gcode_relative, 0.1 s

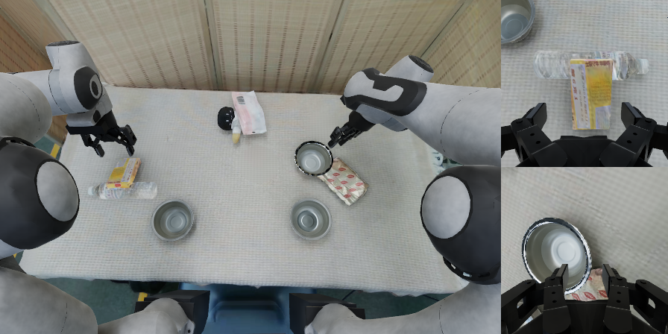R 562 -278 103, -14 31 -94, 39 -85 -34, 40. L 481 434 134, -41 -3 -91, -6 100 -1, 85. Camera 143 7 875, 38 1 -92, 3 -100 1

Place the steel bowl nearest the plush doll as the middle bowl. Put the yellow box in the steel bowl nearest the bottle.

T1 G91 G1 X-2.5 Y2.4 Z-8.6 A0.0 B0.0 C0.0 S39.8
T2 G91 G1 X-5.0 Y1.8 Z-7.4
